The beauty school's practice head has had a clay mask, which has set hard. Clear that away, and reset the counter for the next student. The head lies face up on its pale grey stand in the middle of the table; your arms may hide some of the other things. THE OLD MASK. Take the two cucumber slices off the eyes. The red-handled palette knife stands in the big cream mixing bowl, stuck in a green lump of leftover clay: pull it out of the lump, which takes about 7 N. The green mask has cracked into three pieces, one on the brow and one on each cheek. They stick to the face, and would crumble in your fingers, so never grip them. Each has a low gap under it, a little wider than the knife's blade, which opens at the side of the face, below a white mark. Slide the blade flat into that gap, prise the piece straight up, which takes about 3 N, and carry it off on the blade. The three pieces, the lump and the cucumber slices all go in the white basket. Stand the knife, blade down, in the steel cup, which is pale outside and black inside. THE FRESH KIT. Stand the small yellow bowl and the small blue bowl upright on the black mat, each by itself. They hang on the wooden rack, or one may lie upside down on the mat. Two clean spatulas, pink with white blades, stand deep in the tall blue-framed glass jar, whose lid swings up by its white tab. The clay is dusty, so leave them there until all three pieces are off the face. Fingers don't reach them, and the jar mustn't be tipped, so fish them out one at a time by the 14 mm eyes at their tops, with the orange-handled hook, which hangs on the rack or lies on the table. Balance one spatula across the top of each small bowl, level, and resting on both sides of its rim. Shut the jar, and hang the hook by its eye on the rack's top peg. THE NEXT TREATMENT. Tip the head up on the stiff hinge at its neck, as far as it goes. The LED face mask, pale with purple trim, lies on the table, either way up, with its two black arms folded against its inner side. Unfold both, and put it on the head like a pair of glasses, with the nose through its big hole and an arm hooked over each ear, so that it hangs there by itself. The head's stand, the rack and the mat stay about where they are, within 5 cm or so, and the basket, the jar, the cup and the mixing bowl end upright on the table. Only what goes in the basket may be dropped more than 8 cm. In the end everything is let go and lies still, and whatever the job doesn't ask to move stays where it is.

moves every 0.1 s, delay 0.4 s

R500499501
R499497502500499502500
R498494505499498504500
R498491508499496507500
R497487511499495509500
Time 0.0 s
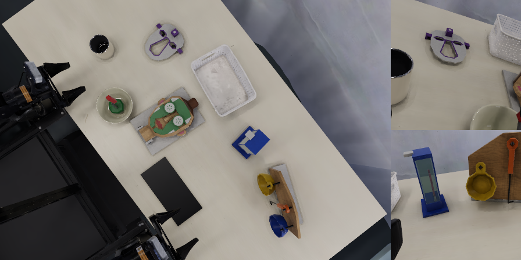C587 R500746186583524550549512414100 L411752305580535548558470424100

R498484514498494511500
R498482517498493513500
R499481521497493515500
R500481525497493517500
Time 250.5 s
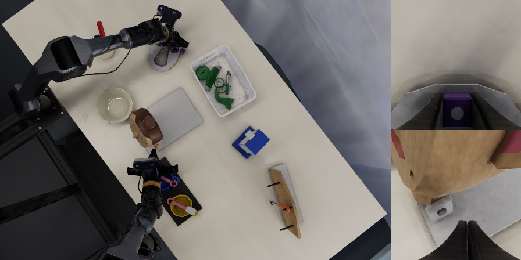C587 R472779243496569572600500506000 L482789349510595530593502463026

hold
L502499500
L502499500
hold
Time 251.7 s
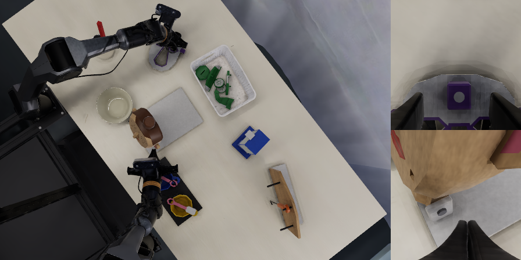C587 R472779243496569572600500506000 L481781346513594531589503455049

L499488505503524490500
L499488505503524490500
L499489505503524490500
L498491505503524490500
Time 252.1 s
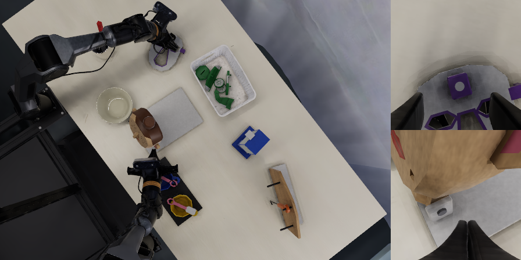C587 R472779243496569572600500506000 L480779346526593527576498435049

L498492505503523490500
L497493505504523490500
L497495506504523490500
L497496506504523490500
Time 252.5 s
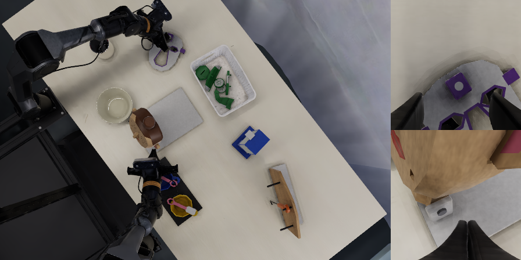C587 R472779243496569572600500506000 L480777347542589517551492414049

L497498505503523491500
L495503503502523492500
L495507502502524492500
L496506503502524491500
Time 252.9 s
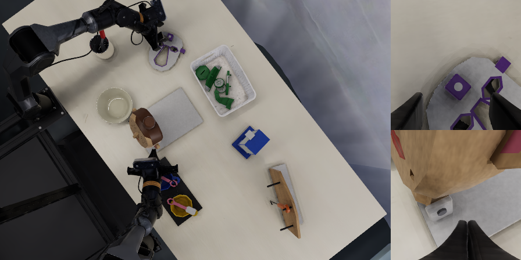C587 R472779243496569572600500506000 L480775348555583507525492404049

L497504504502523491500
L497503504502522491500
L498501503501515493500
L498501502501516493500
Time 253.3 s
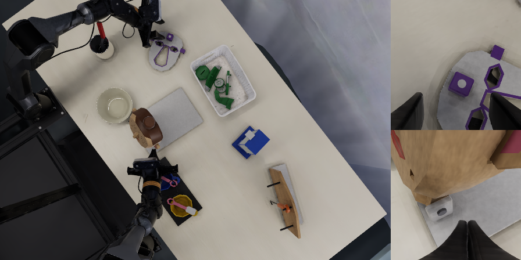C587 R472779243496569572600500506000 L478777348561579493497493400049

L498501502501517493500
L498500502501514494500
L499499502500507496500
L500497501499502497500
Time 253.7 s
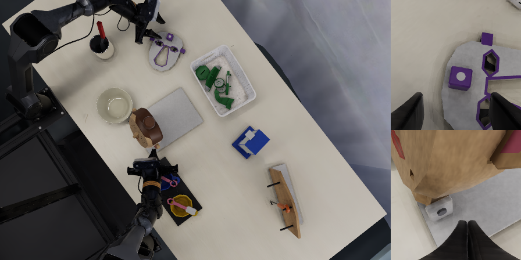C587 R472779243496569572600500506000 L477779349563575481475496403049

L501496501
L501496502
L501497502
L501497502
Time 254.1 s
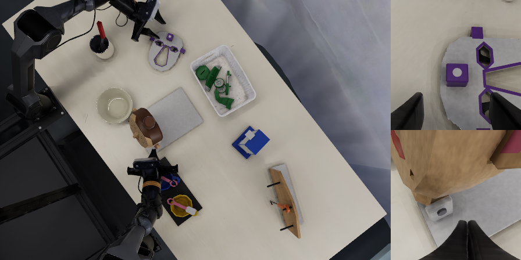C587 R472779243496569572600500506000 L476780349563573474463499407049

L500498501
hold
hold
hold
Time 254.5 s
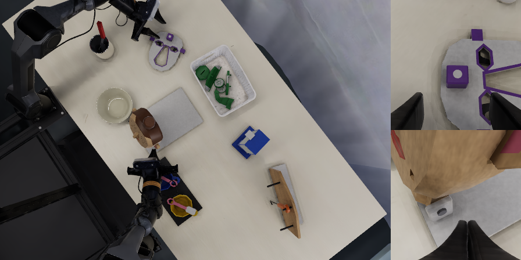C587 R472779243496569572600500506000 L477779349564572473463498407049

L506507496
L512513493500501500500
L514515492
L515514493
L514511495
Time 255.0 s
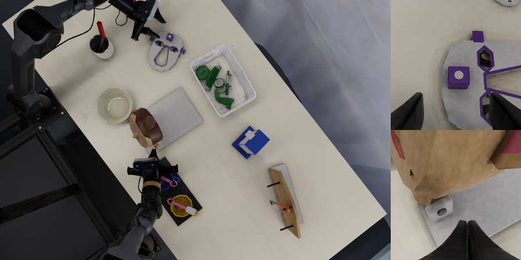C587 R472779243496569572600500506000 L477779349565571473464498407049

L512509497502501500500
L509507498
L508507498
L508507498
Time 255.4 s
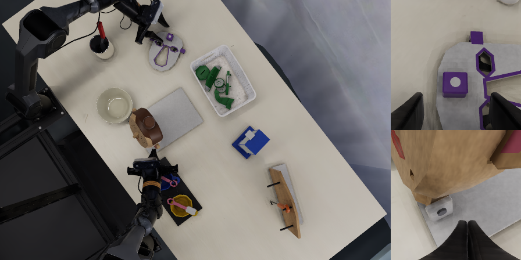C587 R472779243496569572600500506000 L480784347564571472463497407049

L509507498
L509507498
L507505498
L505503499
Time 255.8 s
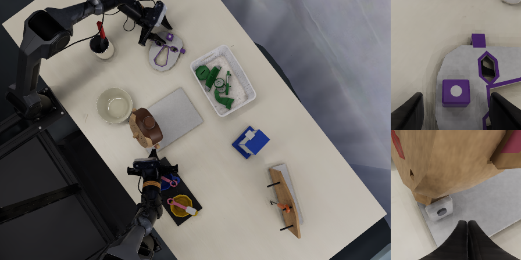C587 R472779243496569572600500506000 L482786346564571471462497408049

L504501500
L503501500
L503501500
L503501500
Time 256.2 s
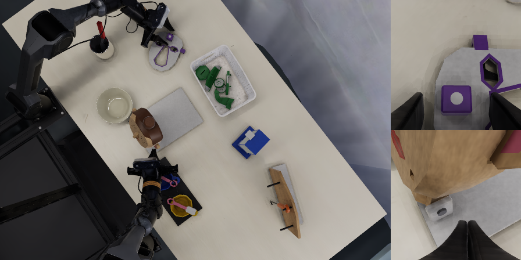C587 R472779243496569572600500506000 L484788345564571471462497408049

L503501500
hold
hold
hold
hold
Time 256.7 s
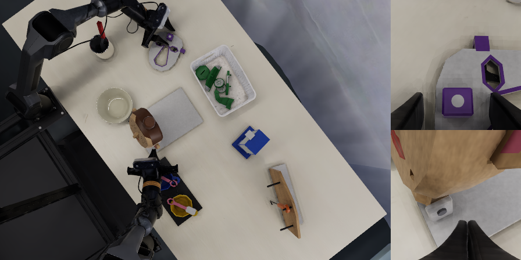C587 R472779243496569572600500506000 L484788345564572472462498408049

R512494503502503494540 L500500500500500500460
R525488506503506488540 L499500500500500500460
R536483506503508483534 L499500500500500500465
R541479506503509481515 L500500500500500500479
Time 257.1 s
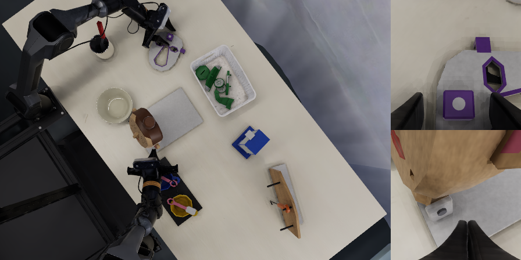C587 R472779243496569572600500506000 L484788345564572472462498408049

R541478502501509480500 L500500500500500500479
R541478498500510481500 L499500500500500500479
R539477495499509482500 L500486500
R537475493498509483500 L500472500
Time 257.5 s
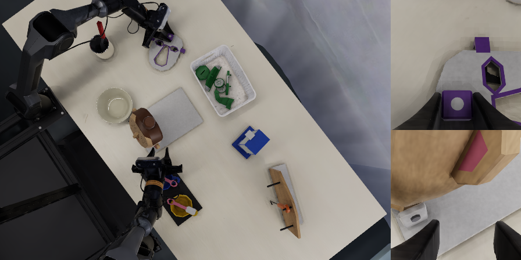C587 R481775245510566574599485500044 L484788345564572472462498408022

R532470497500506483500 L501462494496497500490
R528465501502503484500 L503455488494496500490
R524462502504501484500 L504456481490494501490
R522460502504499484500 L505459475488494502490
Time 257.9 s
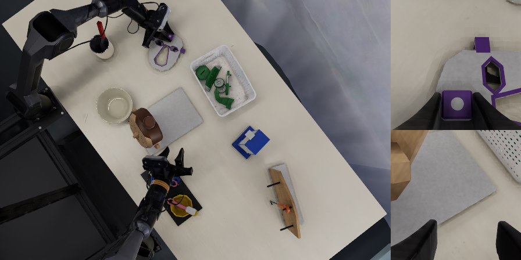C587 R492769244529563572594467492045 L485788345564572473462498407022

R521460501504500484500 L504461472486493503490
R521459500504500484500 L504462471486493503490
R520459498503501484500 L503463472486493503490
R520457496503501484500 L503464472486493503490
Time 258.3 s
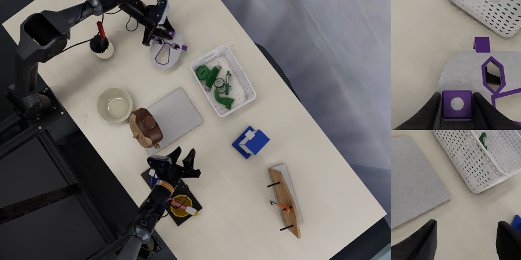C587 R502756244543554572585448489045 L487773342566569472469491405022

R519457494503502484500 L502465471485492503490
R518458493503502484500 L503464471485492502490
R517458491502503484500 L503464471485492502490
R517457490502503484500 L504463471485492502490
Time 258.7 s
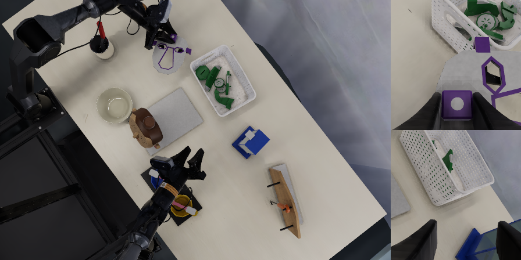C587 R508743244552543574573433487045 L489762335567567468478477405022

R516456488502504484500 L504463471484492502490
R515456487502504484500 L504462471484492502490
R514457486502504485500 L503463470484492503490
R513457484502505485500 L502463469483491503490
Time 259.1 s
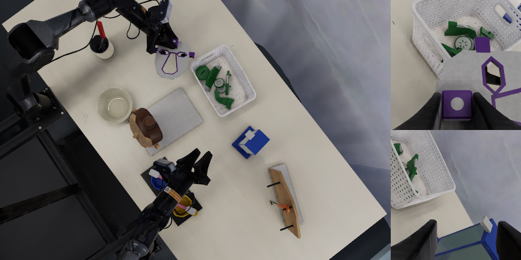C587 R513732242559533574562423485045 L491752328569564466486465407022

R510457489504503484500 L501463468482491503490
R507457494506500482500 L499465467481492503490
R497459504509494482500 L497468465480492505490
R487461512511488482500 L496471463479493506490
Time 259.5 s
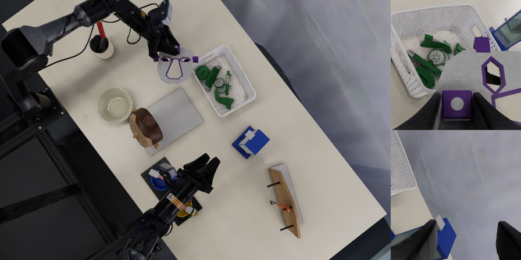C587 R518717238567520571545412483045 L493741319571560463498449414022

R476468519511482486500 L494472462478493506490
R470477521509479489500 L493473461478493506490
R464490522506476493500 L491475460477493506490
R461499521504475496500 L490476460477493507490
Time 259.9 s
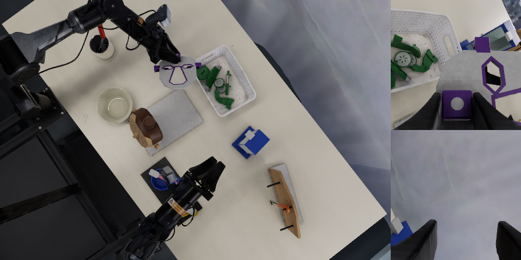C587 R518706238567503574528407478045 L494731310573555459509433426022

R458507519501475500500 L490478460476493507490
R457511517498475502500 L490479461476493507490
R471510510498483502500 L493485474484495504490
R474512506497485503500 L494486477486496504490
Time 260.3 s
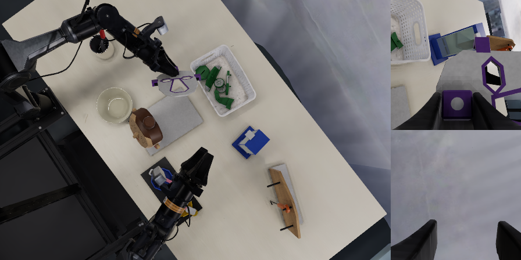C587 R509699245546490588523405477045 L492724298572550452520419445022

R476513505497486504500 L494487479487495504490
R475514504497486505500 L494487479486495504490
R481511503498490504500 L495489484490497502490
R489507501499494503500 L496490487491497502490
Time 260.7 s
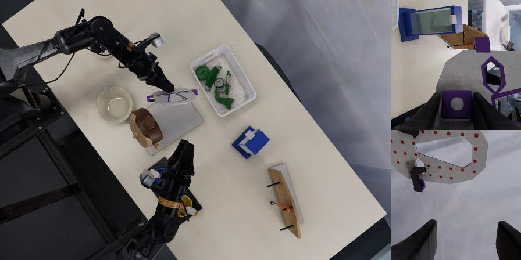C587 R498702250526492596527405484045 L489719287572544446528411464022

R496504500499497502500 L496491488492497502490
R498503499 L496491488492497502490
R499503500 L496492489493498501490
R499502500 L496492490494498501490
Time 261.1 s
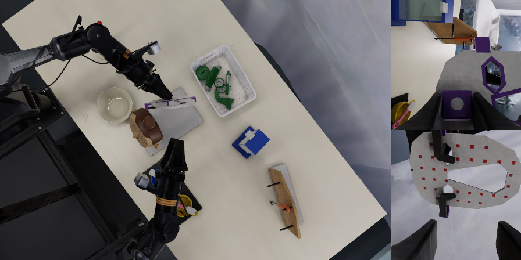C587 R492705251515495599531406490045 L488717281572541444533409476022

L496493490494498501490
L496493491494498501490
L497493492495498501490
L498494495497498500490
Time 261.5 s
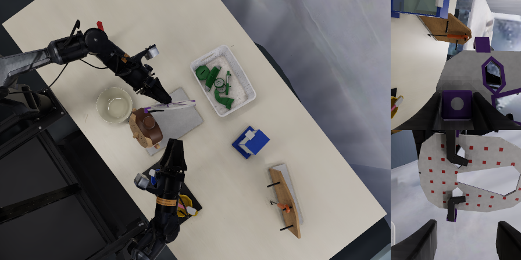C587 R492705251514496599532406491045 L487716279573539444535408483022

L498495497
L498496498
L498497498
L498497498
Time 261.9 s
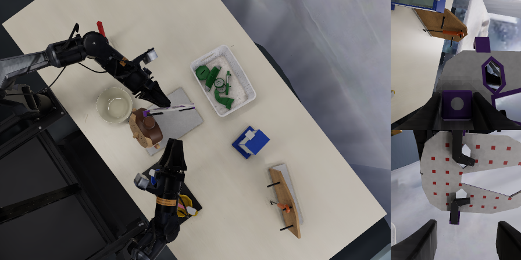C587 R492705251513495599533406491045 L487714276574537443537408489022

L498497499
L499498500
hold
hold
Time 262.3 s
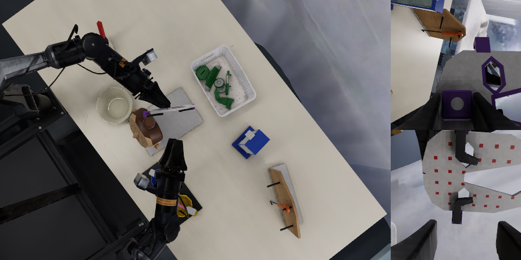C587 R492705251513496599533406491045 L487714276574536443537408489022

hold
R502499512
R504498524501499501500
R506495532
R508493531502500501500
R507493525
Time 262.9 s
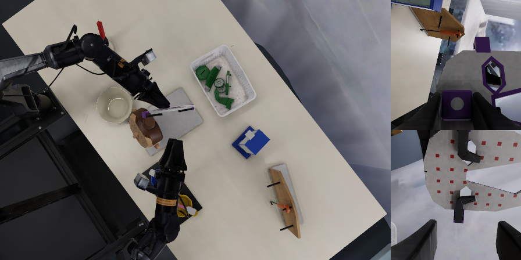C587 R492706252513496599534406492045 L486713275574536443537408490022

R506494521
R504495518
R504495516
R504495513501501499500
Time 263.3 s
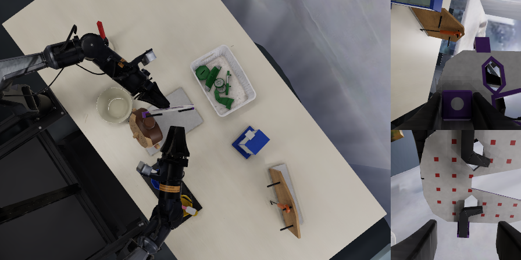C587 R493706260511495599536407492045 L486713275574536443537408490022

R503495509
R502495508
R501494509
R501494510
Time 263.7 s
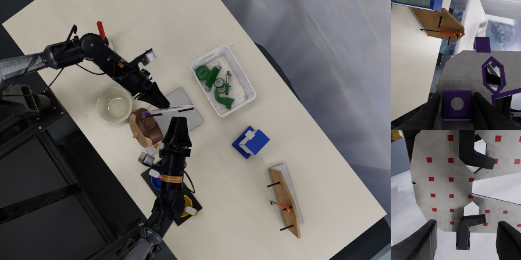C587 R495706267511495599536407492045 L486713275574536443537408490022

R502495510
R502495507
R502495505
R501495503
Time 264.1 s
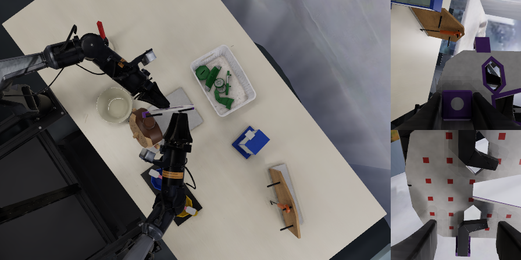C587 R495706269511495599536407491045 L486713275574536443537408490022

R501496502
R501496502
R501496502
R501496501
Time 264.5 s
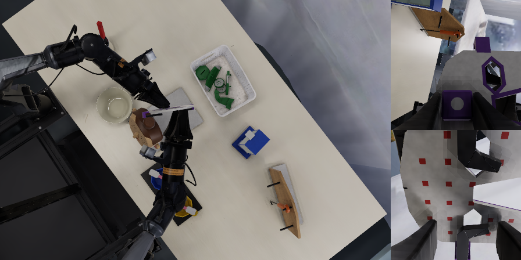C587 R495706270511495599536407491045 L486713275574536443537408490022

R501498501
hold
hold
hold
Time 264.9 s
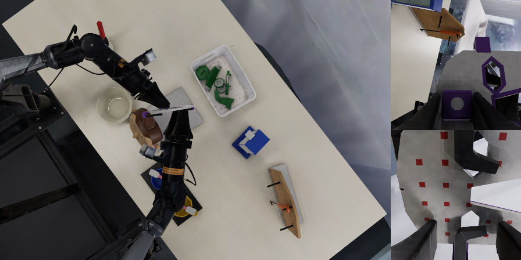C587 R495705271511495599536407491045 L486713275574536443537408490022

hold
R500500500500500500477
R500500500500500500477
R500500500500500500488
hold
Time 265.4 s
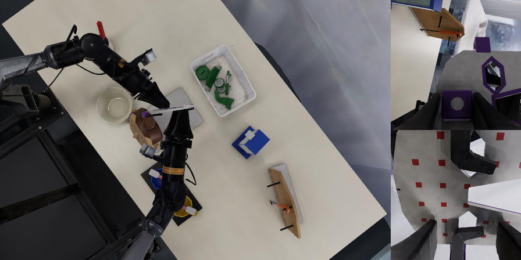C587 R495705271512495599535407491045 L486713275574536443537408490022

hold
hold
hold
hold
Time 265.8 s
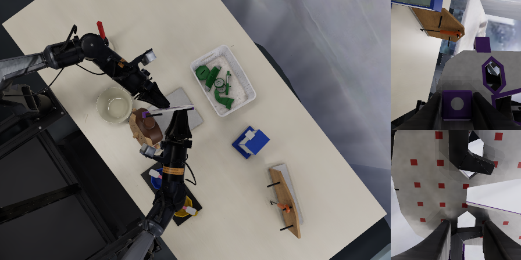C587 R496705271512494599535407491024 L486714275574536443537408490022

R501501492
R502502485
R506505481
R511507479
R517509481 L501500504
R523511483 L501500505
R520510487499502502500 L501500505
R520510491499502502500 L500501503
R520510494499502502500
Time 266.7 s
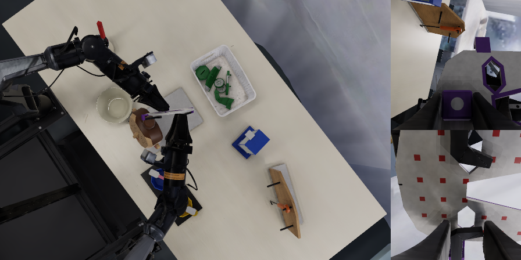C587 R496705267509493599535407490024 L486713274573536442537408489022

R521510495498503501500
R518509496498503501500
R517508498498503501500
R516507499498503501500
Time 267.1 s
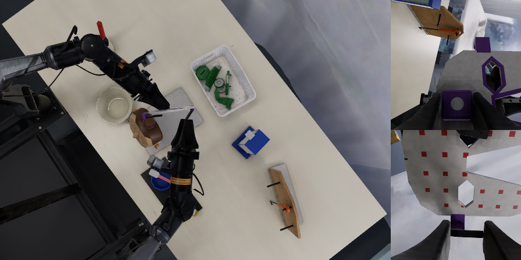C587 R500707264508492599535407490024 L486713275574535443537407490022

R517508500498503501500 L499501498
R517508500499503501500 L499501497
R517508500 L499500496
R515507499 L498500496
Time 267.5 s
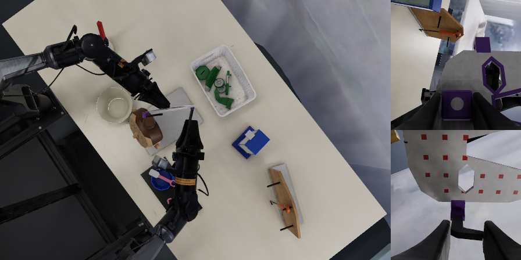C587 R503708264509493599535407490024 L487713276575535444537407490022

R513505498498503500500 L498500495
R511505497498503500500 L498499495
R510504497498503500500 L498499496
R510504498 L499499497
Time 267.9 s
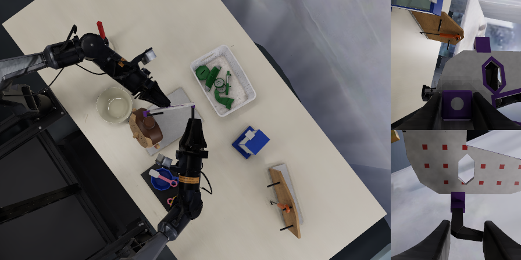C587 R505709265509493599536407490024 L487714276575536445537408490022

R509504498 L499499497
R508503498 L499499498
R507503498 L499500498
R506502499
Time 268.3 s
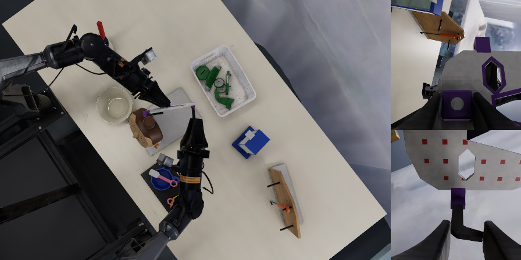C587 R506709265509493599536407490024 L487714276575536445537408490022

R506502499
R505502499
R505501499
R504501499500501501521
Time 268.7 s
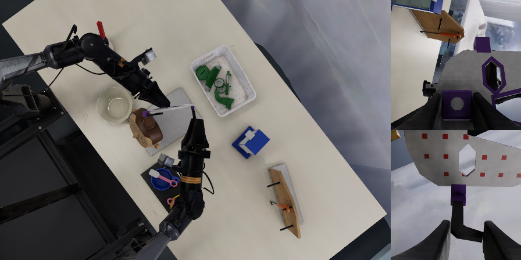C587 R506709265510493599535407490024 L487714276575536444537408490022

R504501499500501501521
R498499500501499501511
R488494503503496499500 L503501504
R487493503503496499500 L504501505
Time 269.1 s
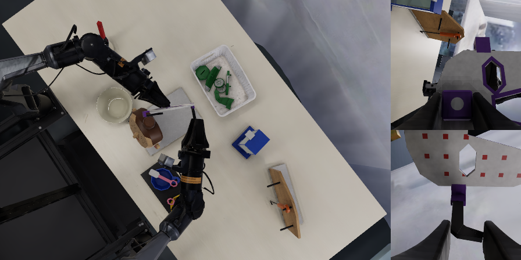C587 R507710264511494599535407491029 L486713276575536444537408490022

R489494502502496499500 L503501505
R492496501502497499500 L503501504
R496497500 L502501503
R491497491 L501501502
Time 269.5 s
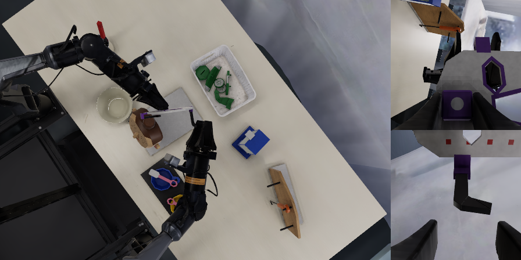C587 R510711264514496599536407491044 L486713274573535442537407490022

R486497482
R476494486
R470491495
R467490502
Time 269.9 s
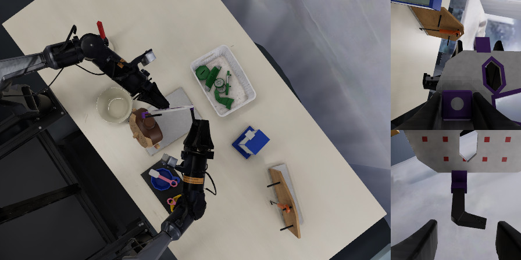C587 R508710264512494599536407490044 L486713275574536443536407490022

R468490505498502501500
R471491504498503501500
R475493504498503501500
R482497502498503501500
